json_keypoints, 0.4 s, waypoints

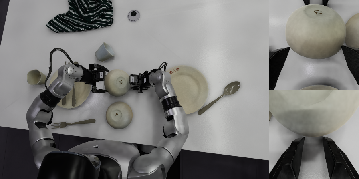R 301 -36 10, 0 76 -65, 100 0 0, 27. L 300 59 78, 0 -50 -87, -100 -3 1, 78. Camera 145 -202 850, 15 18 -97, 4 -98 -18
{"right": {"points": [300.2, -126.3, 88.6, 277.1, -35.4, 10.1, 324.0, -35.6, 10.0]}, "left": {"points": [299.3, 118.6, 182.0, 250.8, 57.8, 78.3, 348.6, 60.3, 77.3]}}

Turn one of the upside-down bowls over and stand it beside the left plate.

{"right": {"points": [299.9, -126.7, 88.3, 276.2, -35.4, 10.5, 322.6, -35.6, 10.1]}, "left": {"points": [299.1, 113.0, 183.1, 249.0, 51.1, 80.8, 346.8, 52.4, 79.0]}}
